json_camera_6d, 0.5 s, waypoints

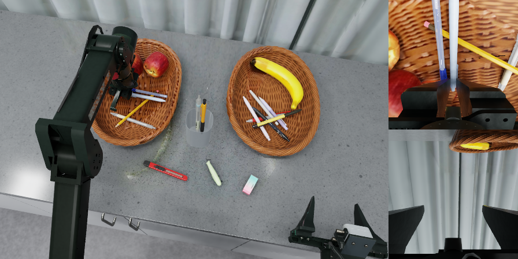R 281 154 593, 18 -86 47, -98 -16 7, 84. L -200 -110 881, -10 27 96, -28 92 -28, 9. Camera 775, 1 -43 -90
{"right": {"position": [0.281, 0.154, 0.593], "rotation": [-0.015, 0.479, 0.878, -0.984, -0.165, 0.073], "gripper": 0.084}, "left": {"position": [-0.200, -0.110, 0.881], "rotation": [0.955, 0.295, 0.019, -0.277, 0.918, -0.284], "gripper": 0.009}}

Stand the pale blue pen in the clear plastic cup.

{"right": {"position": [0.281, 0.154, 0.593], "rotation": [-0.015, 0.479, 0.878, -0.984, -0.165, 0.073], "gripper": 0.084}, "left": {"position": [-0.200, -0.120, 0.857], "rotation": [0.951, 0.307, 0.027, -0.288, 0.917, -0.275], "gripper": 0.000}}
